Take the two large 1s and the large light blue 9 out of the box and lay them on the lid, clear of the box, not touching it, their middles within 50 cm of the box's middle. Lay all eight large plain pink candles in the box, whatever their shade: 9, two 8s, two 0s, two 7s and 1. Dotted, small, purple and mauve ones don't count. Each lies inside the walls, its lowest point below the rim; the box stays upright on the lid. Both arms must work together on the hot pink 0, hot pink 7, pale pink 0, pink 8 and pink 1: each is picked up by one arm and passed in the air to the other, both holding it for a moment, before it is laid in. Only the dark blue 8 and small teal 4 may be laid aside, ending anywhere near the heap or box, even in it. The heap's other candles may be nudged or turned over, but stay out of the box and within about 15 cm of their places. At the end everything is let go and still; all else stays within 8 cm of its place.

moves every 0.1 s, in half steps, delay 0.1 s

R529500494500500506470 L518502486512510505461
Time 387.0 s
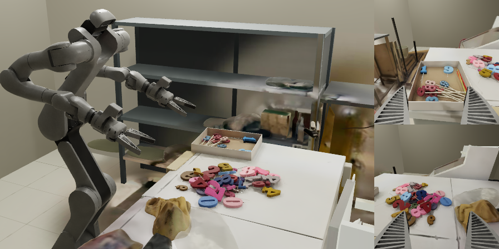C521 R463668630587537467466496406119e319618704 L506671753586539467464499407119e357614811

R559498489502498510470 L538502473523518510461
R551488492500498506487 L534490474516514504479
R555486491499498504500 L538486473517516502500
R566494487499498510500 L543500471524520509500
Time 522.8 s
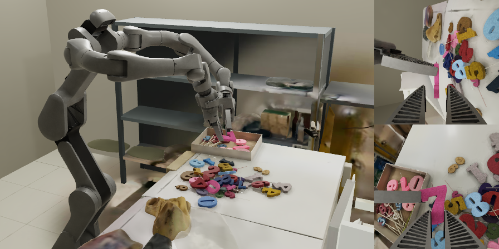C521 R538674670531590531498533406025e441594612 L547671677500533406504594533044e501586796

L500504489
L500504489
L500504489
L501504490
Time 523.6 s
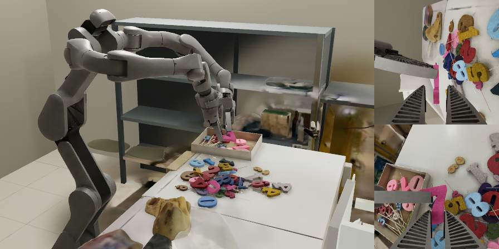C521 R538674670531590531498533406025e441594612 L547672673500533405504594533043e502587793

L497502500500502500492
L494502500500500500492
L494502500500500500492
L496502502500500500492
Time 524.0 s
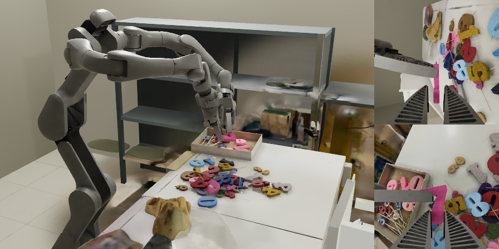C521 R538674670531590531498533406025e441594612 L547672673499532405504595532031e502588792

L499502501500500500492
L499500501501500499492
L499500501501500499492
L499500501500502500492
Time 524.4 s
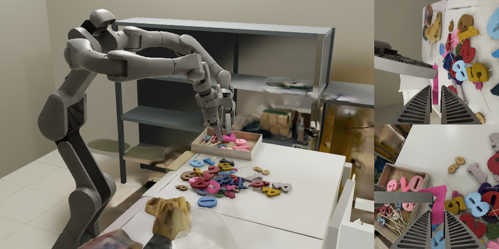C521 R538674670531590531498533406025e441594612 L547672673500533405504594533018e502588792

L501498501500502500493
L499500501500500500495
L497500500501500499495
L499500501501500499495
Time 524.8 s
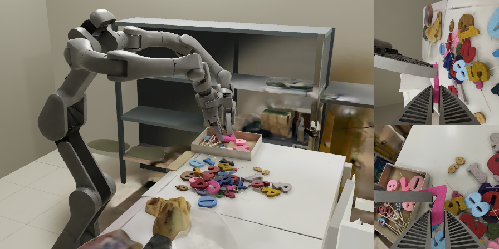C521 R538673670531590531498533406025e441593612 L547672673500532405504595532011e502588792

L499502501500502500495
L499502501500502500506
hold
hold
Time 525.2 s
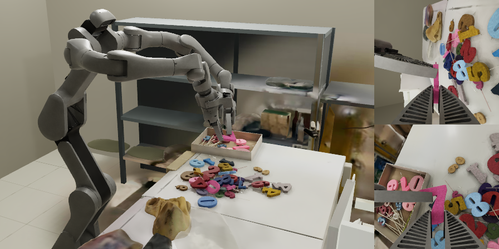C521 R538673670531590531498533406025e441593612 L547672673499532405503595532011e502588792

hold
R500502500500500500516
R500502500500500500516
R500502500500500500510
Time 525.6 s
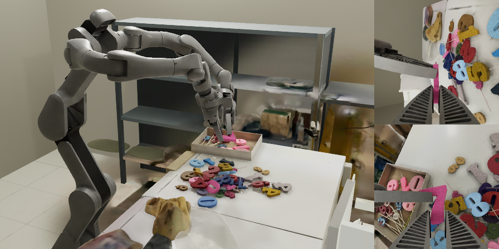C521 R538673670531590531498533406034e441593612 L547672673499532405504595532011e502588792

hold
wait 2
R500480492
R498458485
R488472459499502501531 L498508528504500501500
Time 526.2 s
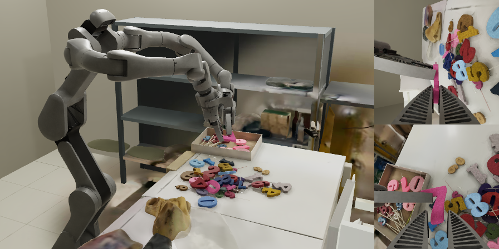C521 R538672669531590531498533406039e440593612 L547672673499533405504595532011e502588792

R483498438499506501531 L497518557507498501500
R482512443499506501517 L500518557507498501500
R478520444 L500518554507498501500
R473526440499504501500 L498520558507500501500
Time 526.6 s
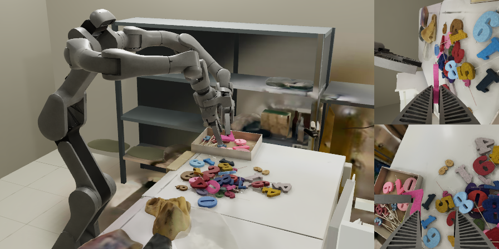C521 R536670659532590529495532405069e436592608 L546675682499536407503593536011e501587797

R473526437 L500520559507500501500
R475526436500504503500 L503518559507498501500
R473528435500506503500 L501520561508498500500e485502535
R476528435499506501500 L498520558507498501500e484504532
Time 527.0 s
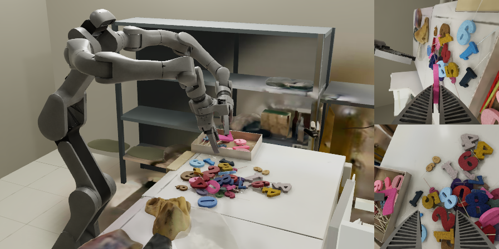C521 R532675649532591528493531405069e431593605 L546679692499540409503591540011e499586801

R475528436499506501500 L494530560507498504500
R472528436500506503500 L496532561509500502500
R473526437500506503500 L498528558509498502500
R474526433499506501500 L501528550507498501500
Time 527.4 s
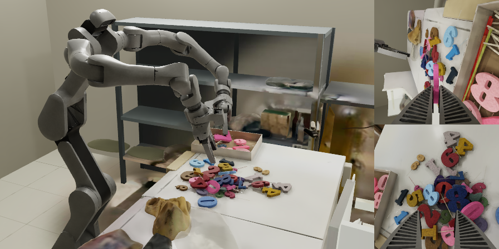C521 R527680634533591525488531406069e425596602 L546684705499546411502589546011e497586806

R474528433499506501500 L501528544506500500500
R475528436499506504500 L500526538504498501500
R478530447 L496534529
R484530458 L497534519
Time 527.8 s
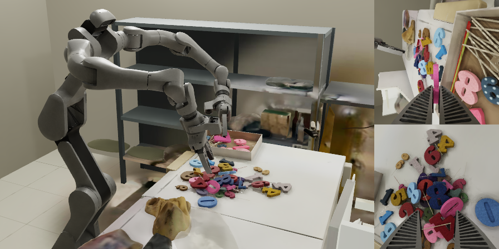C521 R524685622533592523485529406069e421597600 L546689712500549413501587549011e496587807

R486530468500504500500 L499532513503500500500
R491522478 L500522508
R497520489 L500518503
R503520497 L499520501
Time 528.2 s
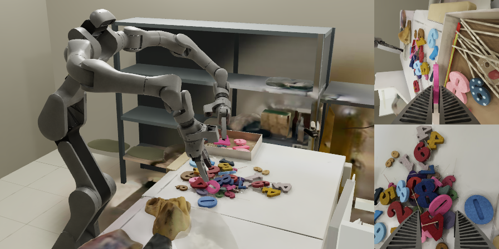C521 R521690616533592523483529406069e419599600 L545694715500550413501587550011e496589806

R503520497 L499520501
R503518497 L500518503
R501516499 L501514501
R501516499e507494501 L500514500
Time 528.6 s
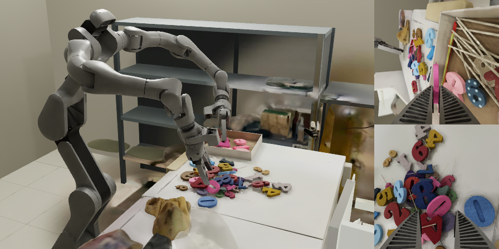C521 R522693616533592523483529406069e420600600 L545696715500550413501587550011e497591805

R500516497e507494501 L500512500
R504508496 L499514501
R504506496 L500512503
R498508496 L500508503501500501527
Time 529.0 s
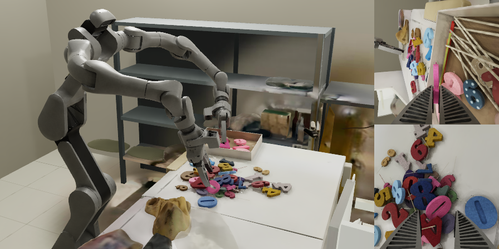C521 R523695616533592523483530406069e420600600 L545698715500550413501587550011e497592804

R497508497 L501504501501500501527
R494508497 L499502499500500500517e496508507
R494508497 L499502499e495508509
R494508497 L492510506
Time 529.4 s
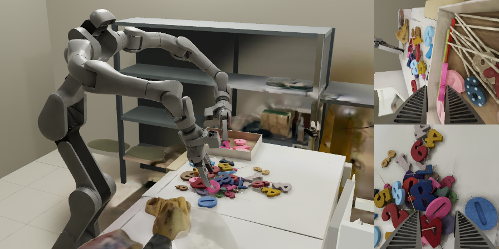C521 R523695616533591523483530406069e420600601 L547698714500550413502587550036e497592804

R494508497 L493508505
R494508497 L496504502
R494508497 L497502500
R496506499
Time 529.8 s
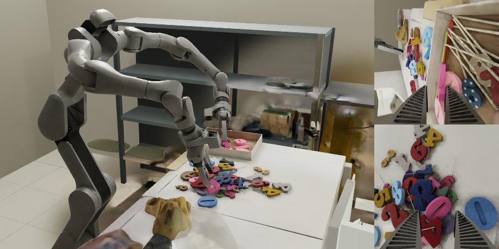C521 R523696616533592523483529406069e420600601 L546699715500550413501587550036e497593804

R497504497
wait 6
R501504501500498503500 L500500503
R506506503499494504500 L500498506
R505508507497490503500 L500498508
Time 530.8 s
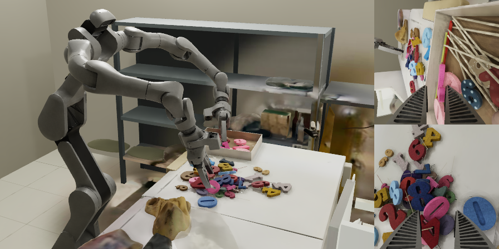C521 R523697615532592522483529406069e421600601 L545699715500550413501586550036e497593804

R505504510499492501500 L502498507
R502504507 L502496507
R500506506 L502496507
R500508506499496501500 L502496510
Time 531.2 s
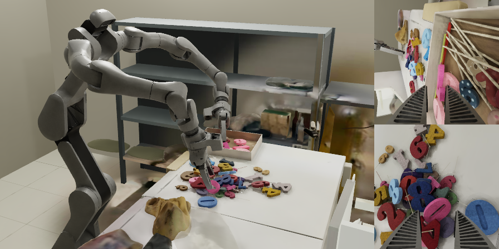C521 R524698616531592523487528405069e425601603 L545699716500550414501586550036e497593805

R500508506 L503496506
R502506507 L503496506
R502510504e506492503 L503496508
R502512504e506492503 L505494510
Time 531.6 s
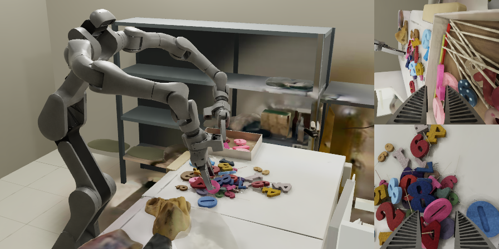C521 R524699616530593523488527405069e426601603 L545699717500550413501587550036e496593805

R513494507 L505496507
R513494509 L505496507
R507502510 L505496510
R507506510 L503496511
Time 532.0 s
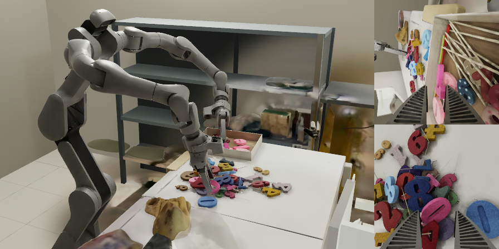C521 R524702616529593522488527404069e426600603 L545698718500550413501587550036e496593806

R503506508 L503496508
R503506506 L503496508
R505508507 L502496507
R505510507 L503496508
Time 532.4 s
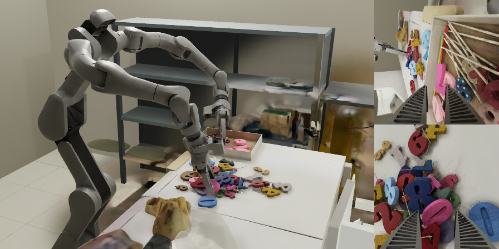C521 R525703617530593523488527405069e427601604 L545698720500550413501587550036e496592807

R502508504 L505496507
R503508503 L503496508
R504508504 L503496508
R504510504 L502496510
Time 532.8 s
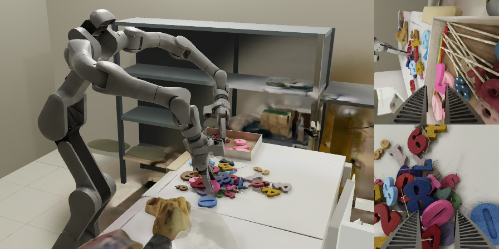C521 R526705618530593523488527405069e428602605 L545697721500550413501587550036e496592807

R502508504 L502496507
R500504503500500500495 L503498503
R500500503500500500495 L503498500
R500500503500500500492
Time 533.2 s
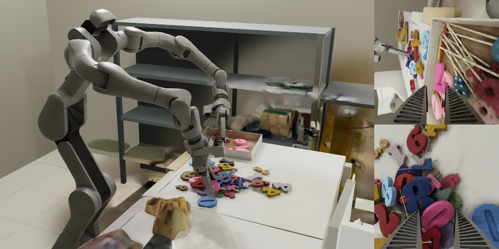C521 R526706618530593523488527405066e428602605 L545697722500550413501587550036e495592807

R502500504501500501492
R502500504501500501492
R499500504500500500492
R494500503500500500495
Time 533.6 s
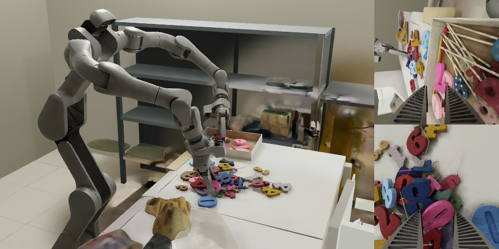C521 R527706618530593523487528405063e429602605 L545697722500550413501587550036e495592807

R497500503500500500506
R499500504
R500500506
R500500500
